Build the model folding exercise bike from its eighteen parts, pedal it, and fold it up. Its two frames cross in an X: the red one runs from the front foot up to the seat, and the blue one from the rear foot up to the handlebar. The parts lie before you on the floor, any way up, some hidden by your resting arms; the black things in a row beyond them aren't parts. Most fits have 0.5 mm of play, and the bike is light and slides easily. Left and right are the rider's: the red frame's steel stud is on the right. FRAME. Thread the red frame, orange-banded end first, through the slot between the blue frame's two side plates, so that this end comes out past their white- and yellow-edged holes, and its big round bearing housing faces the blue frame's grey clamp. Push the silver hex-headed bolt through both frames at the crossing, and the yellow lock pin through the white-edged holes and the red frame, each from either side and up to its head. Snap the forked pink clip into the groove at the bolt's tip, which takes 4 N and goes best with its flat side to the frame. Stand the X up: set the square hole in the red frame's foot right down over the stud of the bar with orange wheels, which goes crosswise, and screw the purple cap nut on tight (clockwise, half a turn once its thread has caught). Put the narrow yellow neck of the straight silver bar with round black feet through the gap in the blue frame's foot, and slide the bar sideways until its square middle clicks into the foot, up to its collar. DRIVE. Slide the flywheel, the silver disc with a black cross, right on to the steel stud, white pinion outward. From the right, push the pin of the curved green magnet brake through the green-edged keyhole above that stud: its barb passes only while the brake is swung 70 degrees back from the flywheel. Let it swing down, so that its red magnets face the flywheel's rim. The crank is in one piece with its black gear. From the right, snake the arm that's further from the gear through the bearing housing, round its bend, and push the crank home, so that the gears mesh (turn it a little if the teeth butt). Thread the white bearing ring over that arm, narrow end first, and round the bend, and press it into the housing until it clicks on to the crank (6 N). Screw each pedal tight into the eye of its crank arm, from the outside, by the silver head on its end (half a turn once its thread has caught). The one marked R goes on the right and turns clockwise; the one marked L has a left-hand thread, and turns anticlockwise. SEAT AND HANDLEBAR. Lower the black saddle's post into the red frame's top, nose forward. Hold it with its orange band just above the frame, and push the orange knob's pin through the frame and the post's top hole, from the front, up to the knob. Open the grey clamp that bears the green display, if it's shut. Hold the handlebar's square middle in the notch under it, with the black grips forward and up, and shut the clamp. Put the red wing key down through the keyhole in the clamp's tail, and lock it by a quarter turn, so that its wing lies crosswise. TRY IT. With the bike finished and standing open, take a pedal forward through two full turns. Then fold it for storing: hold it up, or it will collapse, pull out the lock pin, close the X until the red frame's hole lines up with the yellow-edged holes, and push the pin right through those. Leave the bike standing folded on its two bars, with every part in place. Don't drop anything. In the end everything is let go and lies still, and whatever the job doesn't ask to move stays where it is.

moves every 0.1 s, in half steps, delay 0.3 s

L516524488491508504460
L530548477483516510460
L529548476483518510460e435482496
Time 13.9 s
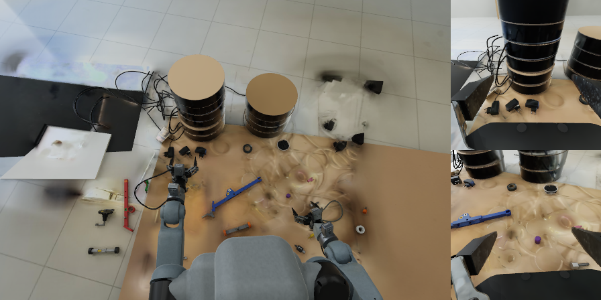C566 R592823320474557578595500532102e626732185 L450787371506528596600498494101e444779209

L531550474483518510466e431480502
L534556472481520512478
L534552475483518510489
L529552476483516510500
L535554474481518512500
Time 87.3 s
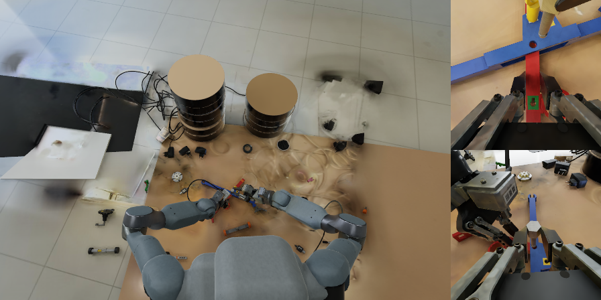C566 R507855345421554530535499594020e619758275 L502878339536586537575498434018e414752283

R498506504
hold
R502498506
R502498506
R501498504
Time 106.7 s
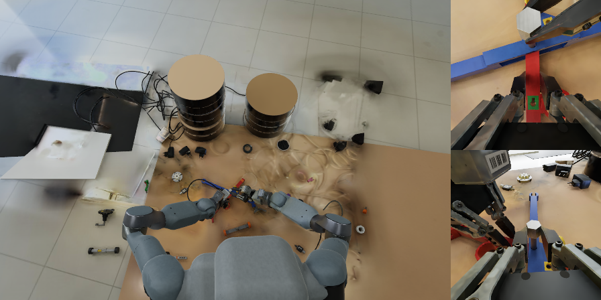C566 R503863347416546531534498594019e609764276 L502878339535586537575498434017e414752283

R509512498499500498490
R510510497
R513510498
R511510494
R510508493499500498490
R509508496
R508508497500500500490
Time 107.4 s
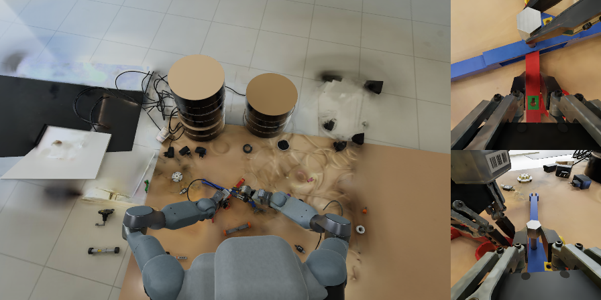C566 R504863347416545530533498594019e609765276 L502878339535586537575498434017e414752283

R506508498
R507508500 L497502502
R507508500 L497500502
R507508500 L497500502
R507508500 L497500502
R507508500 L497500502
R506508498 L497500502
R506506498
R506506501
R504506499
R504506499
R504506499
R504506499
R504506499
R504506499
R504506499498502501490
R504506499500500503490
R506508498
R507508500500498503490
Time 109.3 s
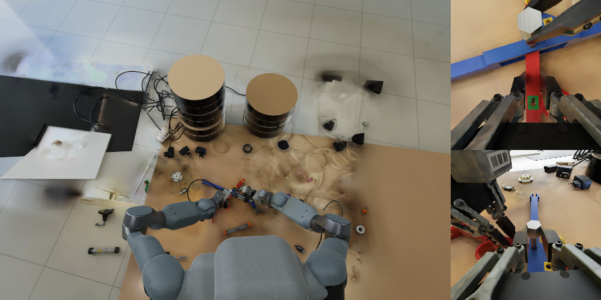C566 R504863346415544530533498594019e609765276 L502878338536586537575497434017e414752283

R509506498501498504490
R508506497
R505504496501500504490
R502502496502498506490
R504502499
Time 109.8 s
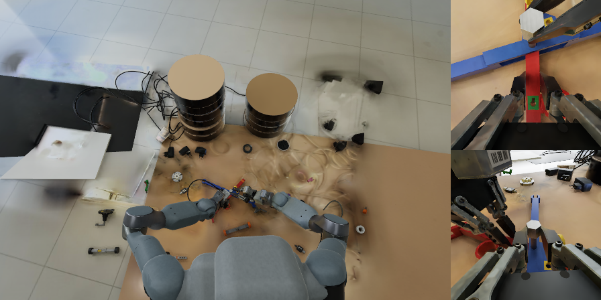C566 R504864346414541529531499595019e607766276 L502878338536586537575497434017e414752283

R503500500501498504490
Re488510491
Re494508492
hold
hold
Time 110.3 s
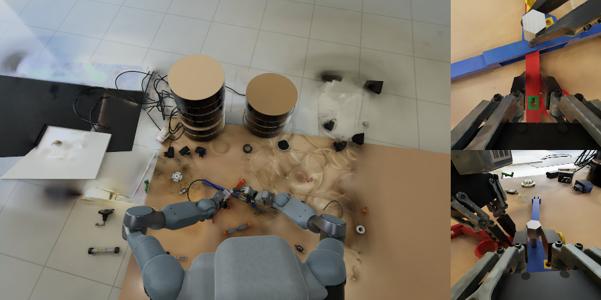C566 R505864346412538528530499595019e605767276 L503878338536586537575497433017e414752283

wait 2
R500506500
R500512500501498502490
R503514500
R503514500501496502490
R502514499
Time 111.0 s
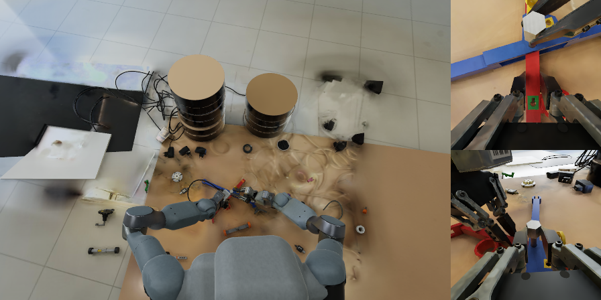C566 R505865346411537528530499595019e603768275 L503878338536586537575497433017e414752283

R503514500500496500490
R503508500e484510495
R503506500e490508493
R503504500
R500506497
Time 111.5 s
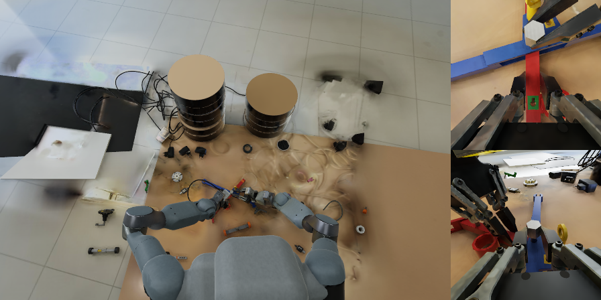C566 R505867346410535526527498596019e598770277 L503878338536586537575497434017e414752283

R500504497
R503504498
R500504497
R500504497
R502504499
R500504497
R503504498
R502504499
R500504497
R500500500
R498498501
R498498501500500500514
R500498500501500502513
R500498500501500502511
hold
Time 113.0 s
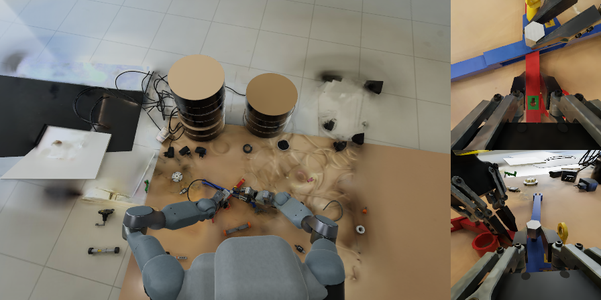C566 R505868346410535526527499596020e597771276 L502878338536586537575497434018e414752283

R493496498
R493496498
R494496499
R494496499 L500502500500500500514
R494496499 L500500500500500500513
R496496501 L500500500500500500510
R496496501
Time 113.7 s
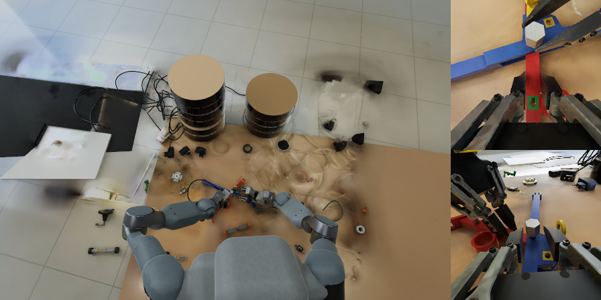C566 R506868346410535526527499596031e597771276 L502878338536586537575497434018e414752283

R497498500
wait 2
L490474490
L480448480
L483446480
L482456469
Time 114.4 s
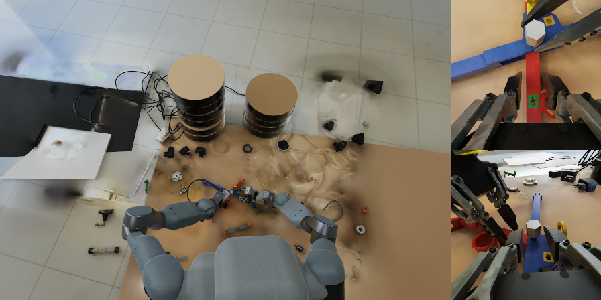C566 R505868346410535526527499596031e597771276 L502877338535586537575498434029e413751282

L469462456
Re499506488 L468474461
Re499508486 L475482464500502500508
L475486464502502499508
L471490464500500500506
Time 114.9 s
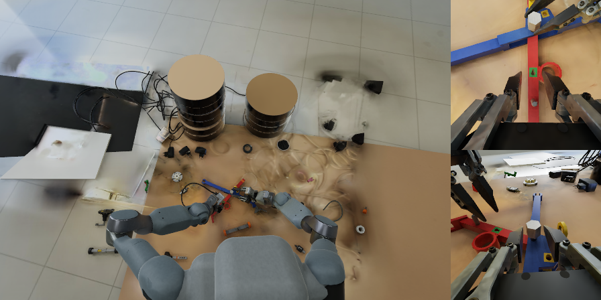C566 R505867346410535526527498596031e597771275 L494867330535586537575498434029e402744277

L477492470
L491494482
L500506493
L502516499
L503518500
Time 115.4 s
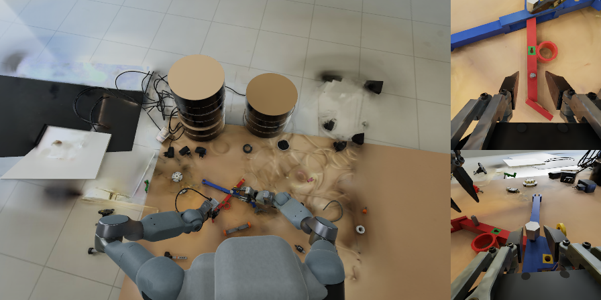C566 R505867346410535526527499596031e597772274 L487864323535586537575498433037e396740273

L503516500
Re499506488 L503516500
Re498506487 L503516500
R500496503 L503516500
R500498503 L504510499
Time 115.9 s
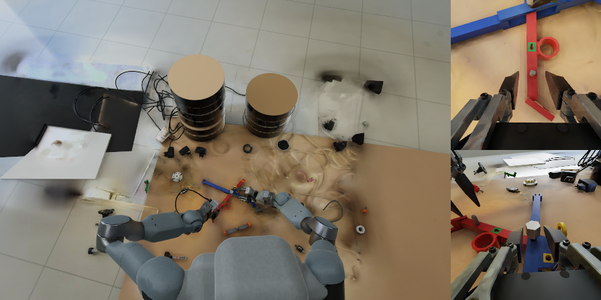C566 R505868346410535526527498596031e596772274 L487868322535586537575498434037e397742273

L502504499
hold
hold
hold
hold
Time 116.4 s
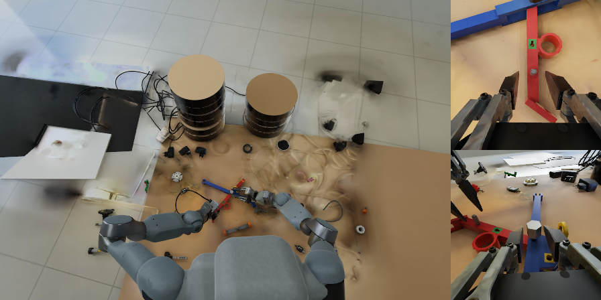C566 R505868346410535526527499596031e596773273 L487870322535586537575498434037e399743273

L510514507503500500492
L517526512503500500492
L516530511501500502495
L506522511
L504518509
L504516509
L506514508
L505510506
